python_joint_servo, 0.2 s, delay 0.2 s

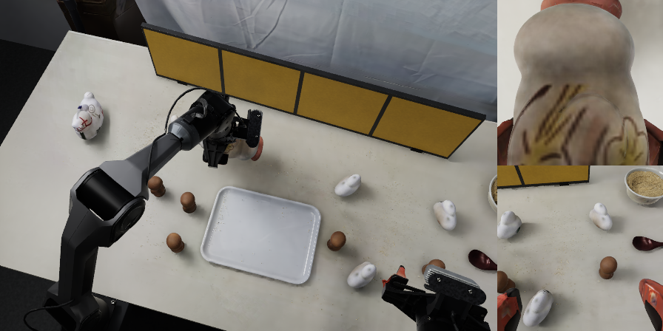R joints -7 35 -31 0 43 0, 203 -320 228, 74 -10 -66, -12 -99 2, 99. L joints -25 122 -99 9 61 57, 448 143 107, 27 8 -96, -96 -11 -27, 86. Camera -8 -48 985, 42 11 -90, 26 -97 0
right.servo_j([-0.119, 0.607, -0.535, 0.001, 0.751, 0.001])
right.gripper.move(0.099)
left.servo_j([-0.437, 2.132, -1.734, 0.160, 1.064, 0.987])
left.gripper.move(0.086)

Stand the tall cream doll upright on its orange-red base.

right.gripper.move(0.100)
left.servo_j([-0.429, 1.986, -1.538, 0.634, 1.043, 1.007])
left.gripper.move(0.045)
